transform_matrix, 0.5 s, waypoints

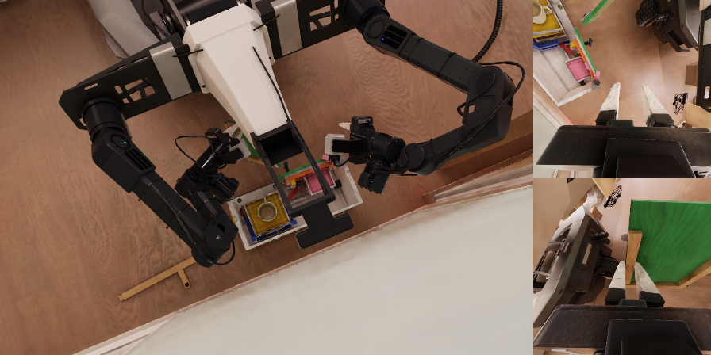R 7 -53 232, -47 78 -40, 79 17 -59, 14. L 155 174 362, -54 -23 -81, -81 40 43, 31. Camera 328 -115 1494, -13 6 -99, 42 91 0
right matrix: 0.397 0.787 -0.472 0.007 0.598 0.168 0.784 -0.053 0.696 -0.594 -0.404 0.232; gripper: 0.014
left matrix: -0.227 -0.809 -0.543 0.155 -0.886 0.403 -0.229 0.174 0.404 0.429 -0.808 0.362; gripper: 0.031

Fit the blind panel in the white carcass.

right matrix: 0.024 0.895 -0.446 -0.012 0.281 0.422 0.862 0.011 0.960 -0.146 -0.241 0.219; gripper: 0.000
left matrix: -0.579 -0.478 -0.660 0.102 -0.539 0.832 -0.130 0.174 0.612 0.280 -0.740 0.392
